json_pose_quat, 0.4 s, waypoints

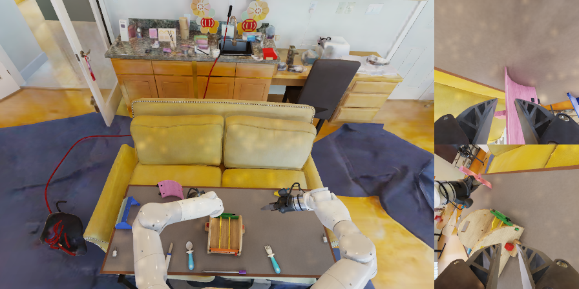R 487 -199 367, 8 80 -59, 45 -56 -70, 17. L 570 222 294, 47 52 -71, -72 69 2, 22. Camera -59 54 1451, 67 1 -74, 5 -100 3
{"right": {"position": [0.487, -0.199, 0.367], "rotation": [0.431, -0.872, -0.188, -0.138], "gripper": 0.017}, "left": {"position": [0.570, 0.222, 0.294], "rotation": [0.344, -0.361, 0.852, 0.159], "gripper": 0.022}}

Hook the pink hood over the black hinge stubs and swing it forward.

{"right": {"gripper": 0.018}, "left": {"position": [0.600, 0.258, 0.247], "rotation": [0.345, -0.394, 0.835, 0.167], "gripper": 0.023}}
